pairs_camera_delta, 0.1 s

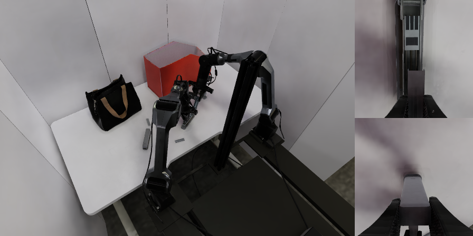R 114 -110 1237, -16 81 57, 85 40 -34, 23. L 46 0 1201, 12 68 72, 84 32 -44, 11. Camera 992, 0 -63 -78

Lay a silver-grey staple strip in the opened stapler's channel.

R: rotation rx=+0.1 ry=+0.0 rz=-0.1 grip=-5 | L: position x=+0 y=+2 z=+2 rotation rx=-0.1 ry=+0.1 rz=-0.1 grip=-3
